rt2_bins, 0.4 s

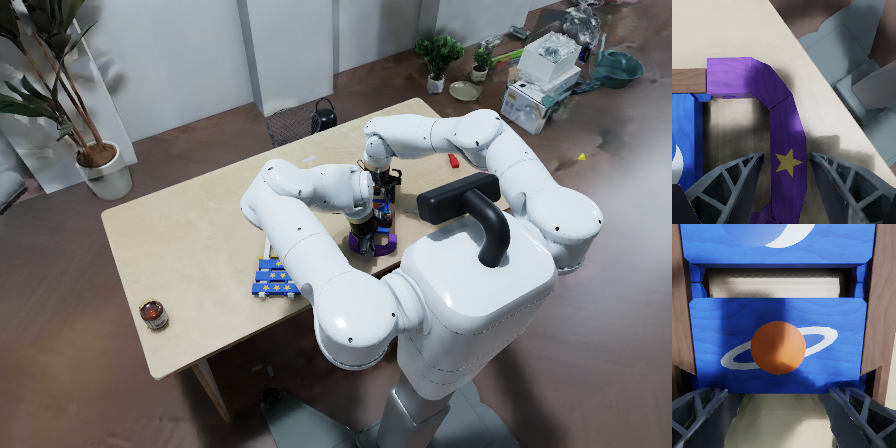R 535 -160 19, 0 0 -100, 51 86 0, 51. L 369 -60 22, -14 -22 -97, -86 51 0, 32. Camera -277 364 1099, 56 -27 -78, -43 -90 0

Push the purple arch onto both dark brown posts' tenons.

0 130 124 137 131 127 122 85 128 128 128 128 128 128 155
